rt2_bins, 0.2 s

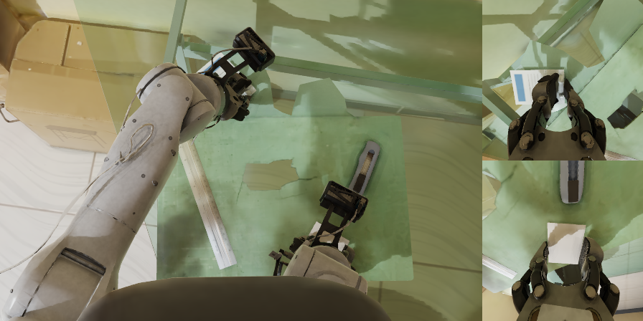R 266 -147 13, 28 -13 -95, -43 -90 0, 63. L 541 -6 15, 35 -39 -85, -75 -66 0, 8. Camera 184 -10 1047, 22 0 -97, 2 -100 0

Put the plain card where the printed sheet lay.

0 127 128 132 128 129 128 129 128 128 128 127 128 128 255
